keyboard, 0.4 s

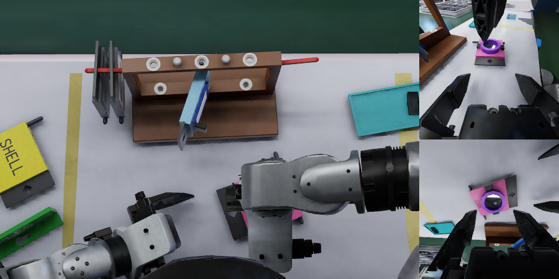R 63 784 102, 2 100 7, -100 3 -3, 63. L -20 821 64, 83 46 32, 36 -1 -93, 82. Camera 847, -1 98 22, 100 1 0

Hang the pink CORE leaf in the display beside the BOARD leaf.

R> d1 f1 s1 e4 L> a10 r4 s12 q1
